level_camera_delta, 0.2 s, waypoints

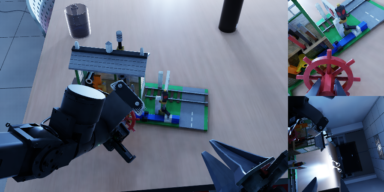R 103 364 239, -56 -8 82, 25 -96 8, 24. L -54 487 402, 37 57 73, 68 37 -63, 16. Camera 601, 0 72 70, 100 0 0

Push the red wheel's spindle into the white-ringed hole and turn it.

R510502514486493517501 L486496517524496501484
